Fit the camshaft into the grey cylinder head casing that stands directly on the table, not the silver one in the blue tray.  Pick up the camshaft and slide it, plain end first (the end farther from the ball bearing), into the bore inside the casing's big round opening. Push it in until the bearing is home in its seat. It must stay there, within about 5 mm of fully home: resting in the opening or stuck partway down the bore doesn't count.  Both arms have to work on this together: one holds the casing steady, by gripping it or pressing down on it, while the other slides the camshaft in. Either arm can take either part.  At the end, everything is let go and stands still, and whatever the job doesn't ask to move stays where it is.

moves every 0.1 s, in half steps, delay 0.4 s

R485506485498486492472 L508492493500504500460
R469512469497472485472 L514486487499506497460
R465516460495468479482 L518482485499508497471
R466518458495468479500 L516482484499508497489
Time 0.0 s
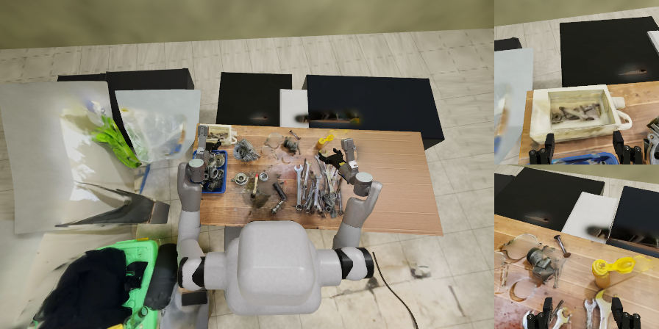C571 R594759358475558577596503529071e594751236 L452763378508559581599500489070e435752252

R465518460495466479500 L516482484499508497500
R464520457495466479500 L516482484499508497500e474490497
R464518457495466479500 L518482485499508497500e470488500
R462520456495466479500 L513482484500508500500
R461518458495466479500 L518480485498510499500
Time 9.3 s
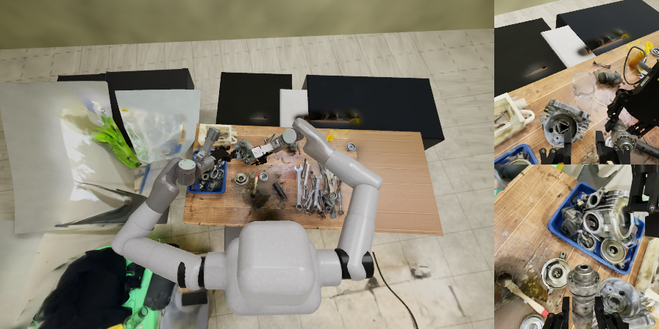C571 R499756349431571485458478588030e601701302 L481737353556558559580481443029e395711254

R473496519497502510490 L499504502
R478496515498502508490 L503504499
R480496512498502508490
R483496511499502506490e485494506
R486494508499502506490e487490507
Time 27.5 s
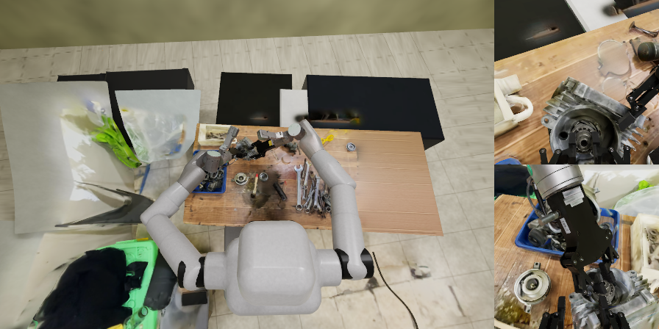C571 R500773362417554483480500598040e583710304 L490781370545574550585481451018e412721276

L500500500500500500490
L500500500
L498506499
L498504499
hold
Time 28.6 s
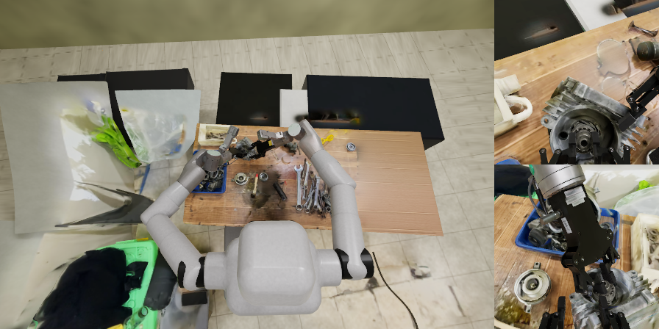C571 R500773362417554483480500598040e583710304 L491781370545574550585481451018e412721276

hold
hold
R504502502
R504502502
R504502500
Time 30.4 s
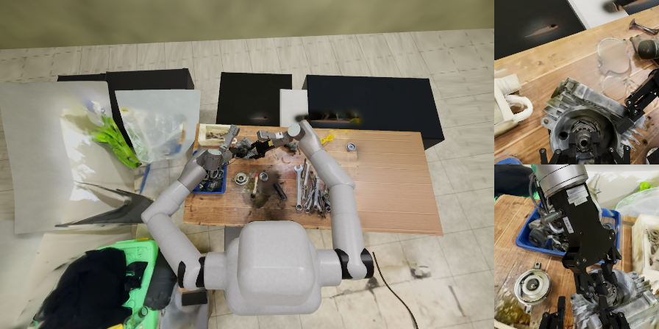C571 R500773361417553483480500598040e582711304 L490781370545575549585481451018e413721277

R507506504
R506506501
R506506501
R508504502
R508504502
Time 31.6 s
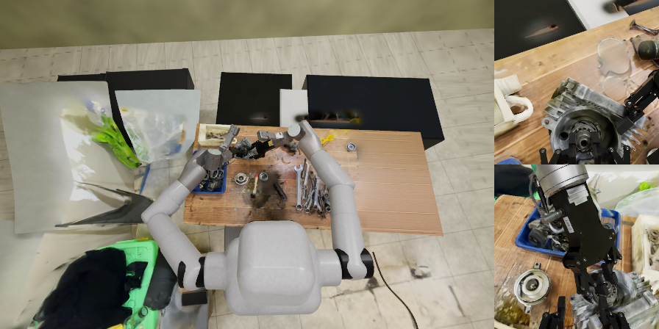C571 R500773362417553483480500598040e582711304 L491781371545575549585481451018e413721277

R505504503 L503508499
R505504503 L503510499
R504502502 L501512498
L500500500
L500500500500500500490
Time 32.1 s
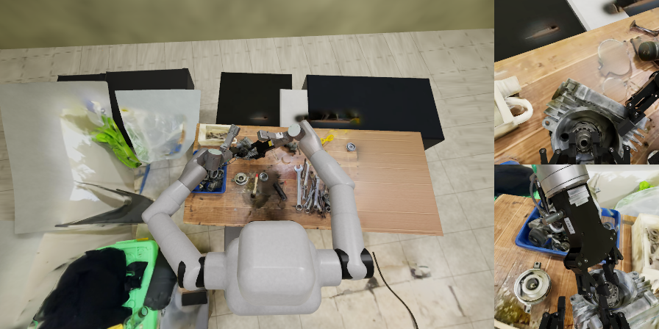C571 R500774362417554483480500598040e582711304 L491781371545574550585481451018e413721277

hold
hold
hold
hold
R498492499 L499500497
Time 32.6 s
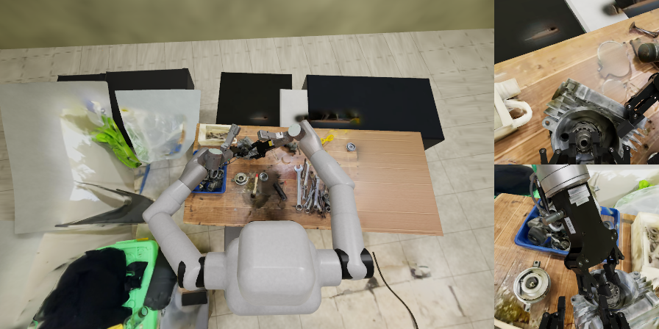C571 R500774362417554483480500598040e582711304 L492781372545574550585481451018e414721278

R496484500 L498500495501500498490
R492476502 L498498495500500496490
R489470503 L498498495
R490478501 L497498496
R494486503 L496498495
R495490504 L494498494
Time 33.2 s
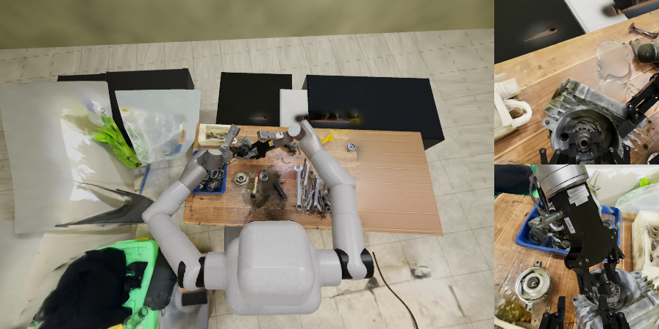C571 R500773362418555483481501598040e583710304 L491781371546573550585480451018e413721277

R495490502 L493500492
R493488501 L491500491
R493488501 L491502491
R495490502 L491502491
R495490502e502486505 L490502490
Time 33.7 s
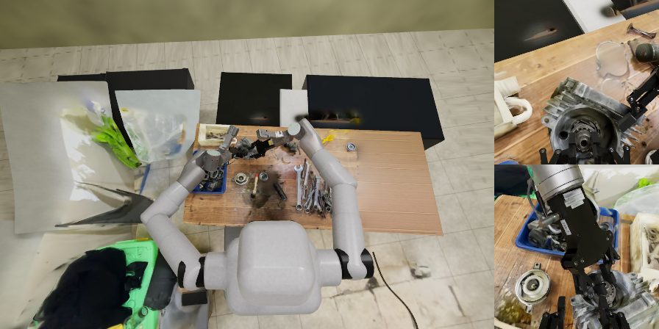C571 R500772362418555483481501598040e584709304 L490781370547573550585480451018e412721276

R496490503e501484507 L490502490
R498492504 L491504491
R495490504 L495504493
R495490502 L498504495
R493490501 L500504496
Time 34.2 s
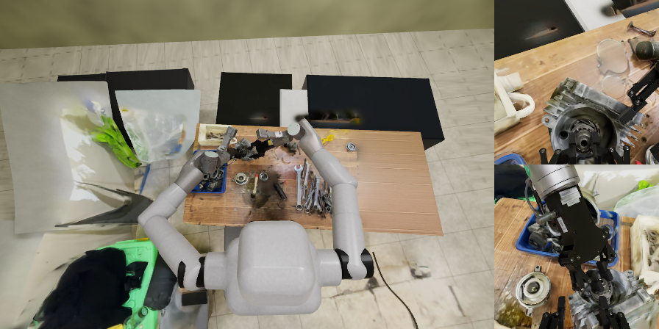C571 R500771361418555483481501598040e584708305 L488780369547573551585480451018e410720274

R495490502 L500504496
R495490502 L500504496
R495490502 L499504497
R495490502 L499502497
R493490501
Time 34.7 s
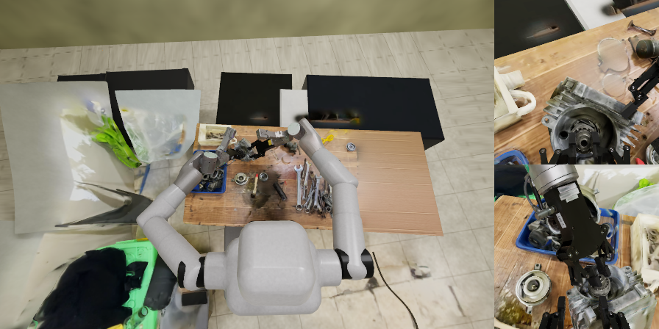C571 R500772362418555484481501598040e584708305 L488781368547573551585480451018e409720274

R494490499
R494490499
R493490501
R495490502
R495490502
R493490501
R493490501
R494490499
R494490499
R497492501
R498494504
R496494503
R496494500
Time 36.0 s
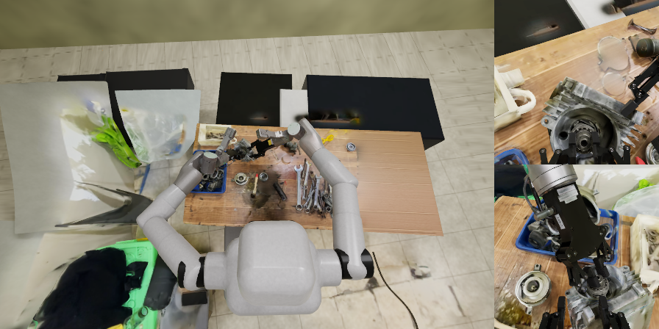C571 R499771362418555483480501598040e584707305 L488781368547573550585480451018e409720273

R496494500
R496494500
R496494500
R496494500
R498498499 L502500501
R498502499 L502498501501500503490
hold
R496504498 L504496502
R499506497 L504496505499500502490
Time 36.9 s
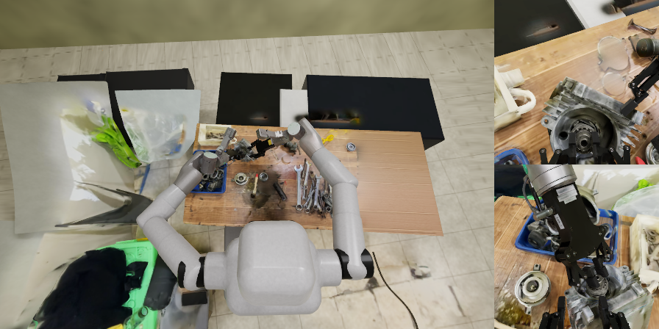C571 R500771362418555484481501598040e584708305 L488781368547573550585480451018e409720274

R501508498 L504496505
R504510497 L504496505501500503490
R505510496 L503496504
R506512497 L503494504
R506512497 L503494504
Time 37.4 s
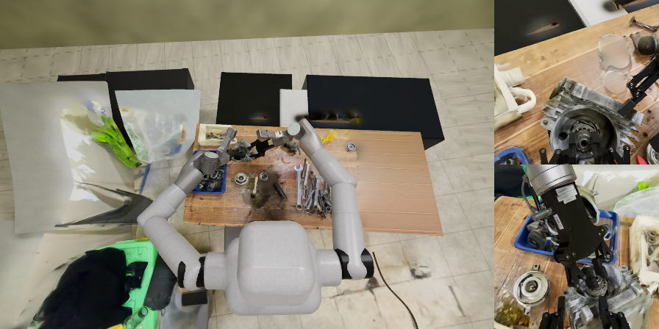C571 R499772362417554483480500598040e583708305 L488781368545574550585481451018e410720274

R506510497 L503494504
R506510497 L503494504
R506510497 L503496504
R506510497 L503496504
R506510497 L503496504
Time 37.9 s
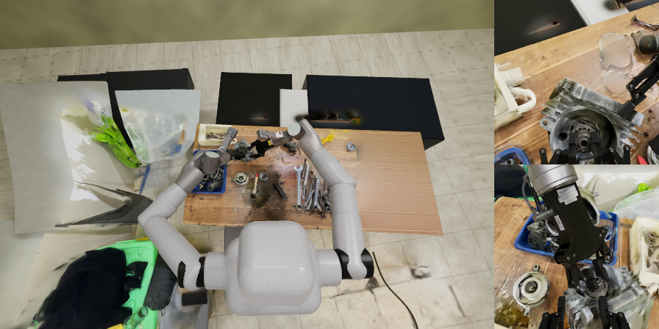C571 R499772362417553483480499598040e583708305 L488781368544575550585482451018e410720274

R506510497 L503496504
R506510497 L503496504
R506510497
R506510497
R506510497
R506510497
R506510497 L499500502
R506510497 L497502501
R506510497
R506510497 L500502500
R506510497 L500504500
R506510497 L501504498
R506510497
R506510497 L501504498
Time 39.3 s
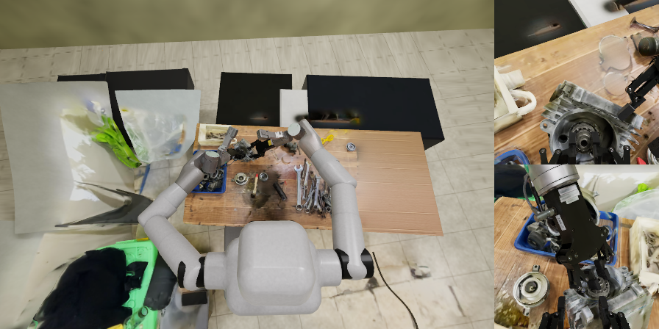C571 R499772362417553483480499598040e583708305 L488781368544574550585482451018e410720275

R506510497 L501504498
R506510497 L501504498
R506510497 L501504498
R506510497 L501506498
R506510497 L501506498
R506510497 L502506496
R506510497 L500500500
R506510497
R506510497
R506510497
R506510497
R506510497
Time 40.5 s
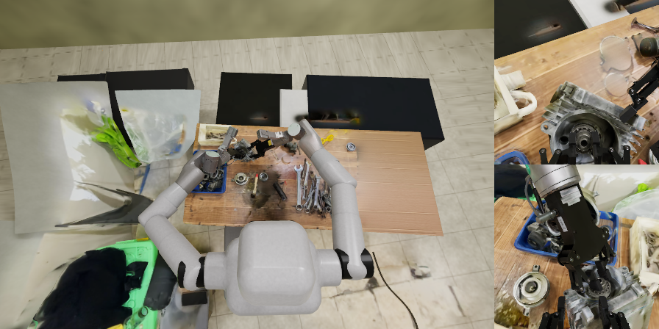C571 R499772362417553483480499598040e583708305 L488781369544574550586482451018e411720275

R506510497 L502502496
R506510497 L502502496
R506510497 L500504496
R506510497 L501504494
R506510497 L501504494
R506510497 L501504494
R506510497 L501504494
R506510497 L501504494
R506510497 L503504495
R506510497 L502504496
R506510497 L500504496
R506510497 L500504496
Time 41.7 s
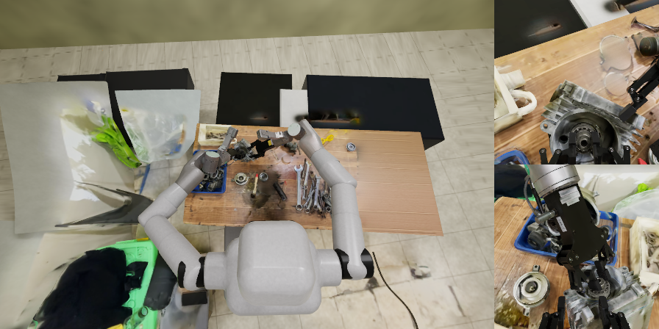C571 R499772362417553483480499598040e583708305 L488781369544574550586482451018e410720275

R506510497 L502504496
R506510497 L502504496
R506510497 L500504496
R506510497 L500504496
R506510497 L502504496
R506510497 L502504496
R506510497 L500504496
R506510497 L500504496
R506510497 L502504496
R506510497 L502504496
R506510497 L500504496
R506510497 L500504496
R506510497 L502504496
R506510497 L502504496
R506510497 L500504496
R506510497 L500504496
R506510497 L502504496
R506510497 L502504496
R506510497 L500504496
R506510497 L500504496
R506510497 L500504496
R506510497 L501504494
R506510497 L501504494
R506510497 L501504494
R505510498 L501504494
R505510498 L501504494
R505510498 L503504495
R506510497 L503504495
R506510497 L500504496
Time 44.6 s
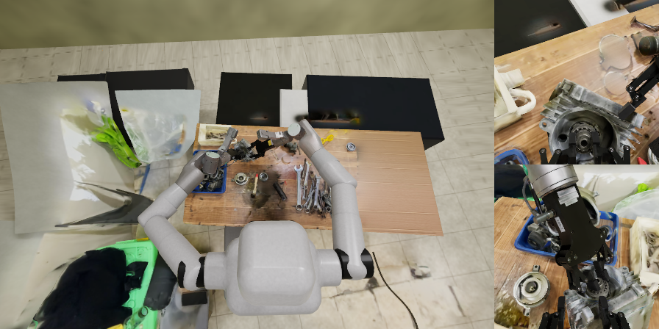C571 R499772362417553483480499598040e583708305 L488781368544574551586482451018e410720274

R508510498 L500504496
R508510498 L503504495
R505510498 L503504495
R505510498 L500504496
R508510498 L500504496
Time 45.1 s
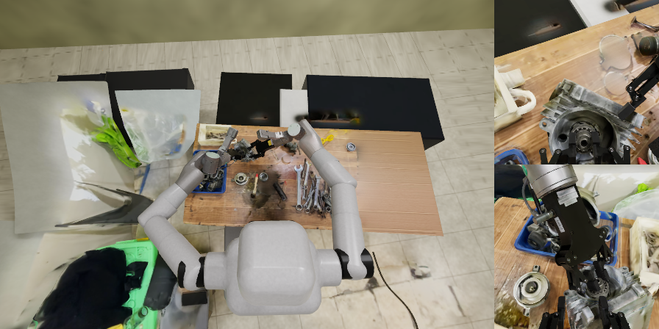C571 R499772362417553483480500598040e583708305 L488781368544574551586482451018e410720274

R508510498 L503504495
R508510498 L503504495
R507510499 L500504496
R507510499 L500504496
R507510499 L502504496
R507510499 L502504496
R506510497 L500504496
R506510497 L500504496
R507510499 L502504496
R507510499 L502504496
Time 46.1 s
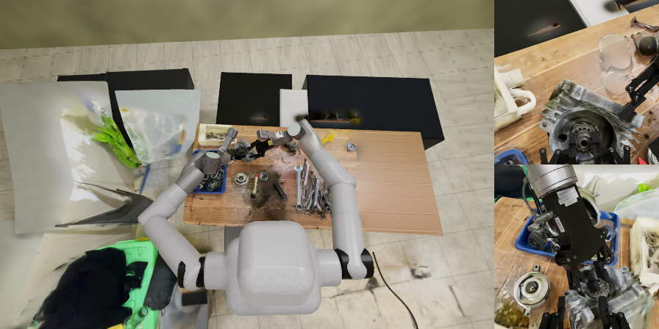C571 R499772362417553483480500598040e583708305 L488781368544574551586482451018e410720274

R507510499 L500504496
R507510499 L500504496
R507510499 L500504496
R508510498 L502504496
R508510498 L502504496
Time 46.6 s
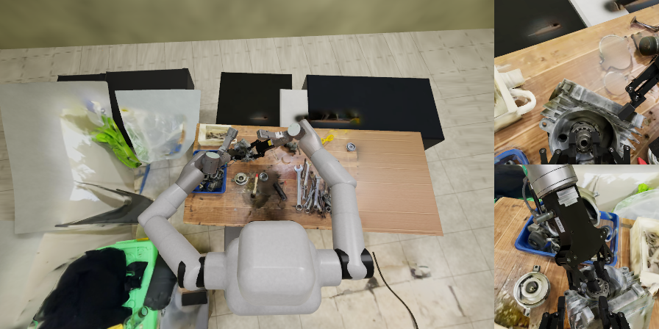C571 R499772362417553483480500598040e583708305 L488781368544574551586482451018e410720274

R507510499 L500504496
R507510499 L500504496
R507510499 L502504496
R507510499 L502504496
R507510499 L500504496
R507510499 L502504496
R507510499 L502504496
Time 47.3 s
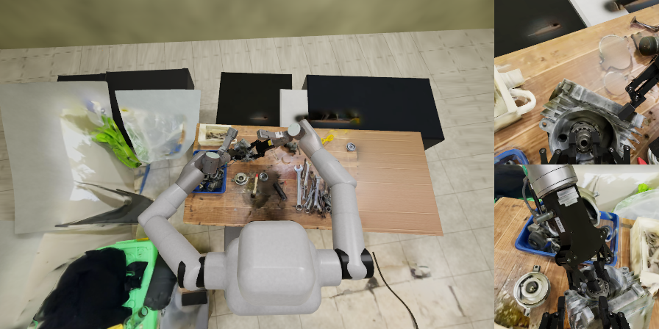C571 R499772362417553483480500598040e583708305 L488781368544574551586482451018e410720274

R507510499 L502506496
R507510499 L503508499
R507510499 L503508499
R505510498 L500500500
R505510498 L500500500
R505510498
R505510498
R505510498
R505510498
R505510498
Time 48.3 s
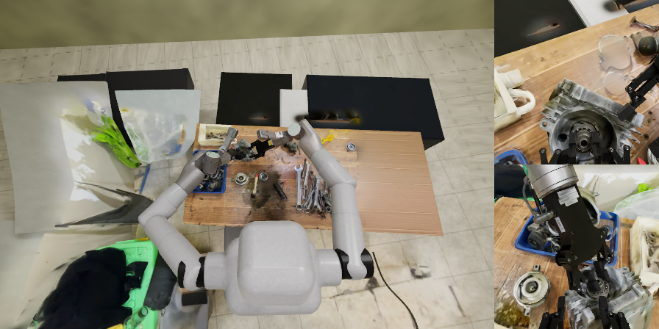C571 R499772362417553483480500598040e583709305 L489781368544574550585482451018e410720275

R505510498
R505510498
R505510498
R505510498
R505510498
R505510498
R505510498
R505510498
R506510497
R507512495
R506512494
R506512494 L499500502
R507512495
R507512495 L499500502
R506512497 L499500502
R506512497 L501500503
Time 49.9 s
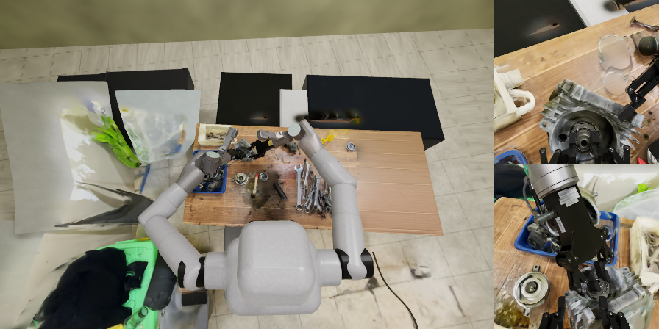C571 R499772362417553484480499598040e584709305 L489781368544574550585482451018e411720275

R506512497
R506510497 L499500502
R506510497
R506512497
R506512497
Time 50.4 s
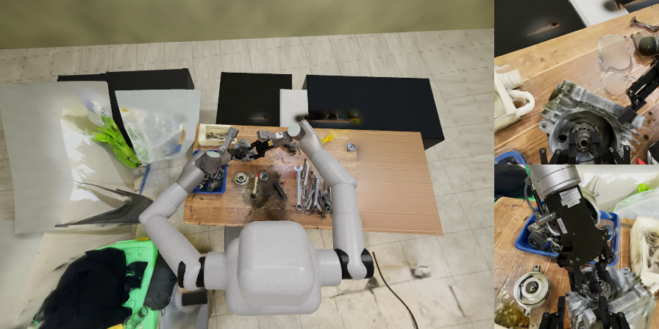C571 R499772362417553484480499598040e584708305 L489782369544575550585482451018e411721275

R506510497e504492502
R506510497e504494502
R508512498
R508510498
R508510498
R508510498 L499500502
R508510498 L501502503
R508510498 L501506503
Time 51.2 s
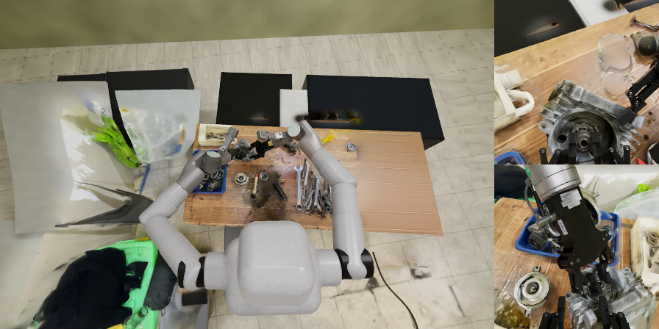C571 R499772361417553483480500598040e584708305 L489782369544575550585482451018e411721275

R508510498 L502508501
R508510498 L504508502
R508510498 L504508502
R507510499 L504508502
R507510499 L502508501
R508510498 L502508501
R508510498 L502506501
R508510498 L502506501
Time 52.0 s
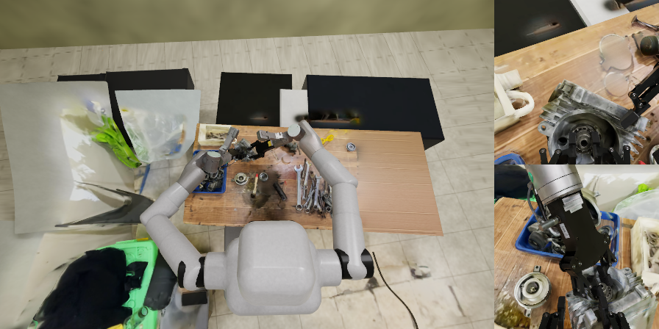C571 R499772361417553483480500598040e584708305 L489783369544575550585482451018e412721276

R507510499 L502506501
R507510499 L503506499
R507510499 L501504498
R507510499 L501504498
R507510499 L501506498
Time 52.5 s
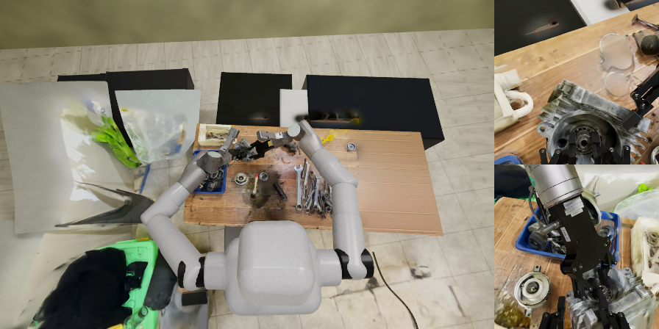C571 R499772361417553483480500598040e584708305 L490784369544574550585482451018e412721276

R508510498 L501506498
R508510498 L501506498
R507510499 L501506498
R507510499 L501506498
R507510499 L500500500
R508510498
R508510498
R508510498
